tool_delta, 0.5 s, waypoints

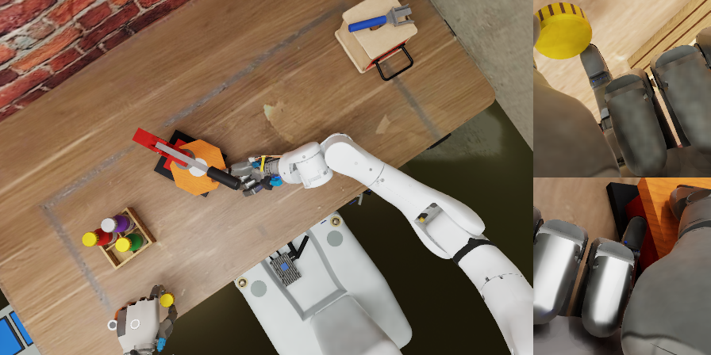R -122 920 61, -89 9 -45, -11 -99 3, 24, tips -65 -144 231, -61 -177 231, -33 -144 134, -12 -146 130, 7 -153 122. L -242 906 -244, 1 100 0, -54 0 84, 31, tips -55 144 218, -56 187 220, -24 149 122, -4 151 119, 16 156 110. Camera 979, 1 100 7, 100 -1 0

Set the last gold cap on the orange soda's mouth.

R531501487498500500503t500499500i500501500 L571488454500501499469t500500500i500500500
